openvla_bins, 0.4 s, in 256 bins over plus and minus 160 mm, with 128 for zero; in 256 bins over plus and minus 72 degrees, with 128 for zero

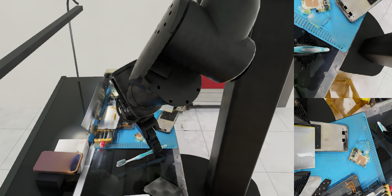R 68 40 998, -19 98 10, -93 -21 29, 89. L 27 168 799, 26 73 63, 48 48 -74, 14. Camera 611, 0 -84 -54

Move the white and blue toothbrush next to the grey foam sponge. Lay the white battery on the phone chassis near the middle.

133 152 117 128 129 129 182 128 140 133 128 128 129 70
